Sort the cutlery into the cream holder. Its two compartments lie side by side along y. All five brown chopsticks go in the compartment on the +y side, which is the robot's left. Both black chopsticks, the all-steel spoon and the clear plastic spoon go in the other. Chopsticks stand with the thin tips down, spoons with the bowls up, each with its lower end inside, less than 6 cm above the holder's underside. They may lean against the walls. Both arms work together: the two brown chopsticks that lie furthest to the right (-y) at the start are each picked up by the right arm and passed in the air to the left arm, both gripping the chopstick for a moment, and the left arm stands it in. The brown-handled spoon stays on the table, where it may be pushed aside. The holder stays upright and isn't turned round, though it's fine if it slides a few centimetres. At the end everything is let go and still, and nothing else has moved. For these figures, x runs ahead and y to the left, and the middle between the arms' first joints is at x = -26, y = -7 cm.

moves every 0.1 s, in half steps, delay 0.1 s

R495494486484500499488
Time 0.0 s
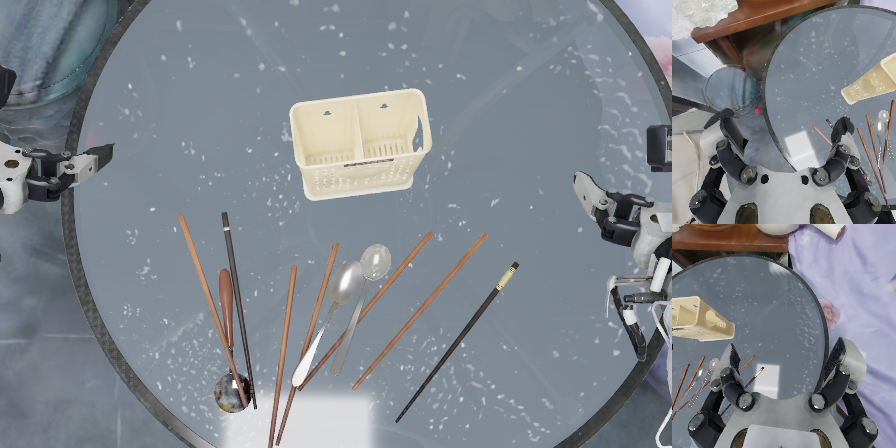C577 R575683308497560580600496507121e576680186 L425687318530566569593496464120e417673198

R490488473468502498488
R488470475466502498481
R490468475466500498487
R492468476466500498481e767336588
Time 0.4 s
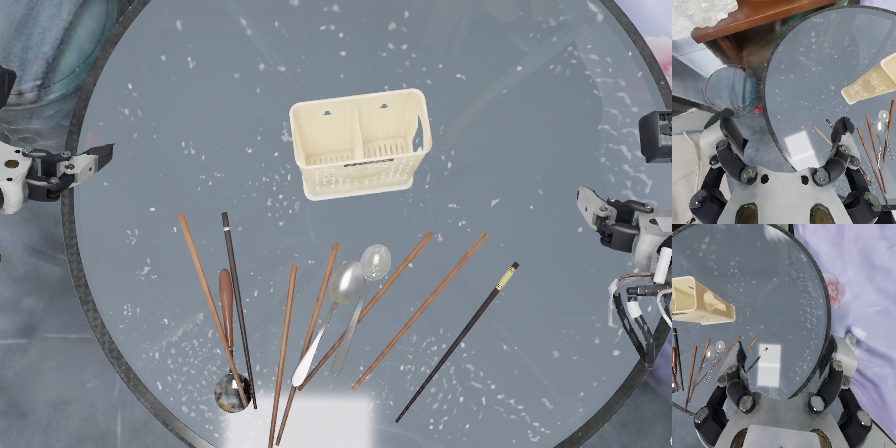C577 R570681301494580560600502506097e593667199 L425687318530566569593496464120e417673198

R508476465461500489487e745286595
R519480461457504485481e661286593
R524472472463502487487
R506470477465502492481
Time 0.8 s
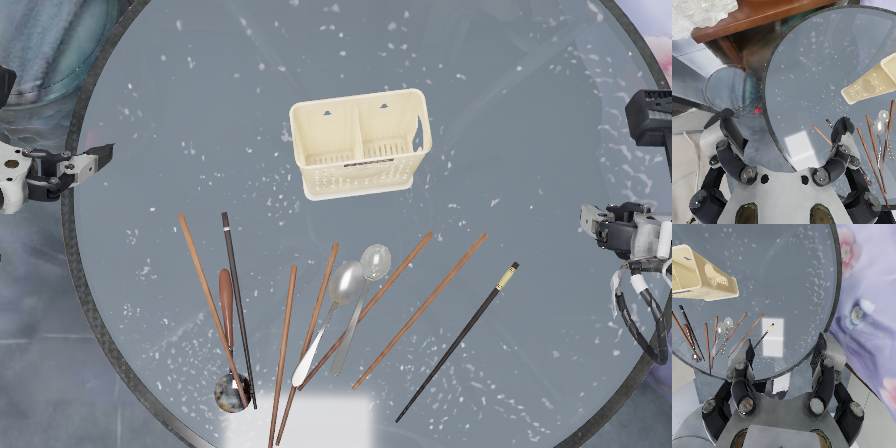C577 R570678293498594535600500506077e620639214 L425687318530566569593496464120e417673198

R503474480466504494487e516368563
R499478482466502494481
R497478484466502494487
R485488481464502495481 L512496493486494501487
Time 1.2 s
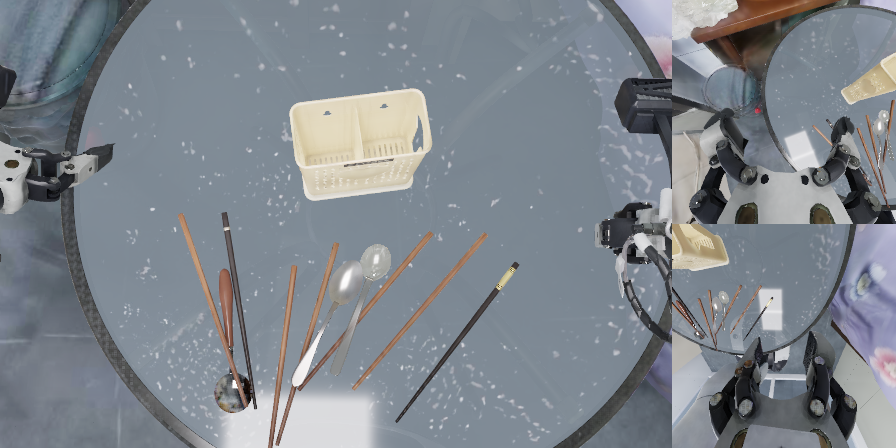C577 R567675286499600504600500504051e621615227 L425688317528568568594495466118e417673201

R483492485466502494487 L525492486474488504487
R467508488490506495493 L535478491476490504479
R451524491514510493500 L533480492478490504486e467486544
R449528482514506497500e449350522 L526484494482492503492e452480535
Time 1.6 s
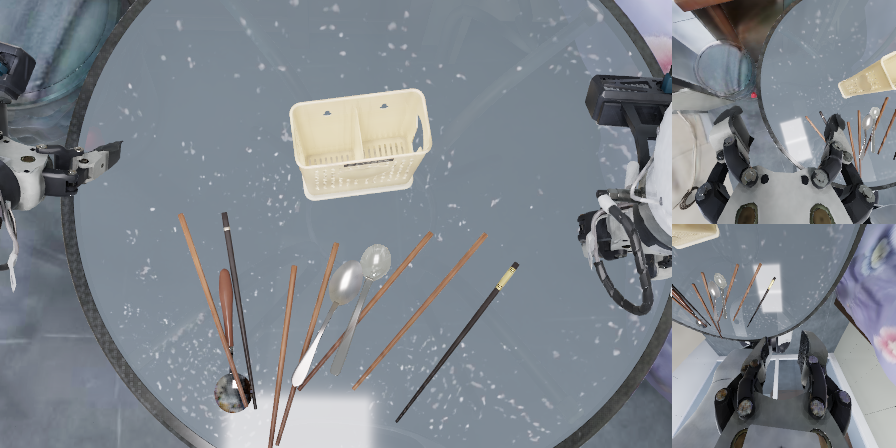C577 R560677283499600496600501502042e616602234 L430685314522579558597491476097e415672206

R462532495517514491500e430346529 L521490490482496505486
R464542501521518488500e418380538 L524490492480494503487
R458550503521518486500e413420546 L524486494480492503492e379422551
R474538500515512489500e432450535 L508494495488496507500e406434535
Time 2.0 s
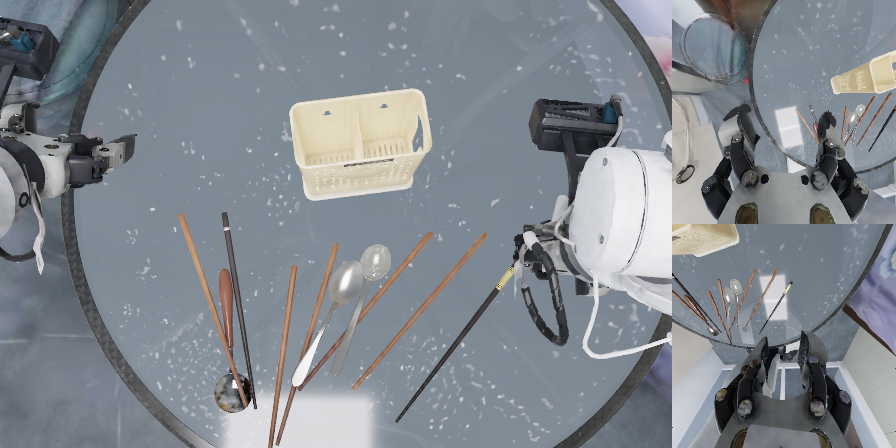C577 R549684283503600508600498493042e604586241 L435683312517587546598490483085e400663216

R470540502511506491500e445488538 L508494495488496507487
R457544509512506493500 L517494489482492505487
R446550506512506495500 L519488491480492505492e434404565
R462532501508502499500 L510492495488496505500e457428543
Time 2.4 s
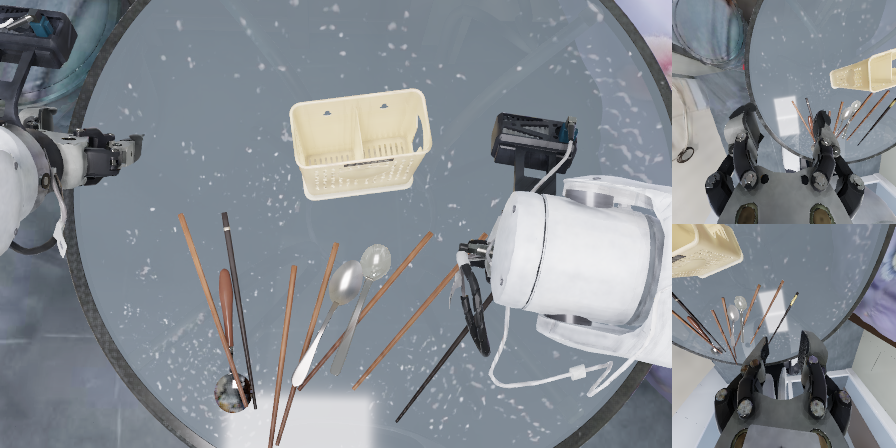C577 R542692285508598517599495487042e595585248 L439682309515592536599489489073e389651224

R464534501506502500500 L504492500490496507487
R455544511510506499500e432510535 L515494491482492505487
R444554508510506497500e411508540 L520488493480492505492e482414563
R473532510508504495500 L508488499488496505500
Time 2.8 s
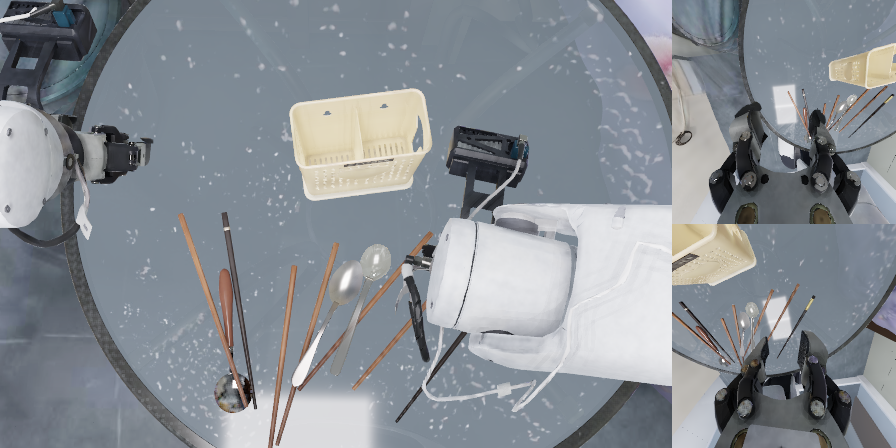C577 R533700286509597523598495483042e584590255 L443681306511596525599491495061e383637234

R470536508508504497500 L504488502490494505487
R461546515512506497500e423518523 L514494493482490503487
R451556509512506497500e403520525 L516490495480490505491
R473534510510502495500 L508490499488494505500
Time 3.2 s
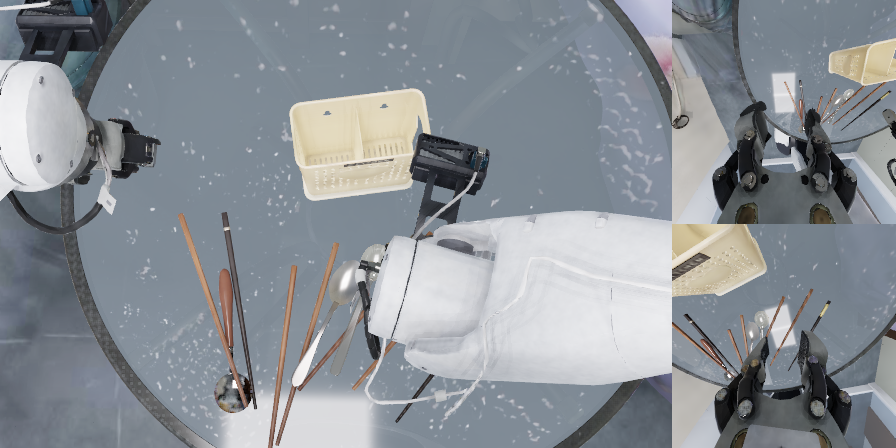C577 R526708289511595530597495478042e571594260 L445679304507599514600492501049e383626242

R474538508510504495500 L508488499488494505487
R467550514514508497500 L515492491482492503488
R461556509512506497500e430544507 L514488497484492503492
R472542506508504497500e444530502 L508492499488494503500
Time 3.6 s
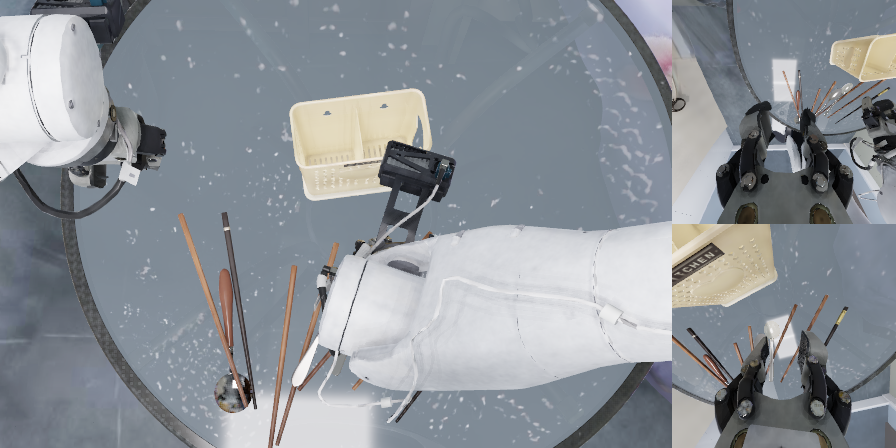C577 R519717291515591538596495473042e558601262 L448677303505600503600495508037e386616250

R480532507510502497500 L508494499490496503487
R486532507510504497500 L508494497490496503487
R488530501508504497500 L508494497492496503492
R490524501506504500500 L506496500492496503500
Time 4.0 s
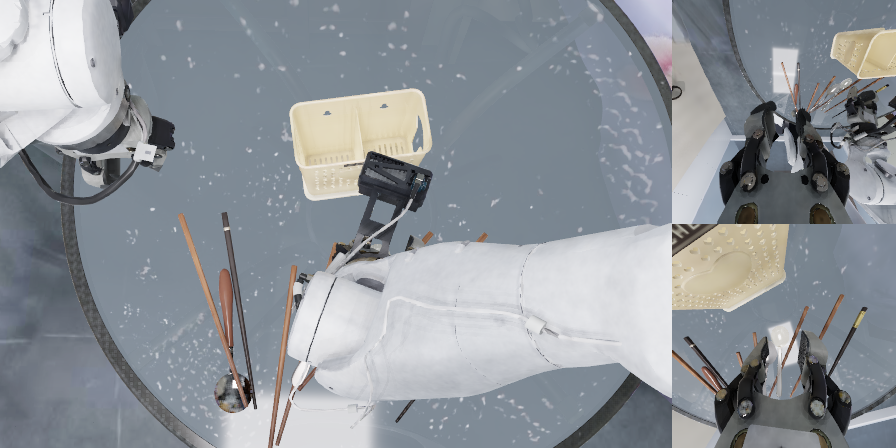C577 R516722293518588544595496470042e552607262 L450676302504600496599497510025e389611253

R492520501504504500500 L504498498494496502500
R492516501504502500500e500534500 L504496500496496502500
R492514501504502500500e504534500 L504498498496496502500e511432509
R492516499504504500500 L504498500498496502500e515414511
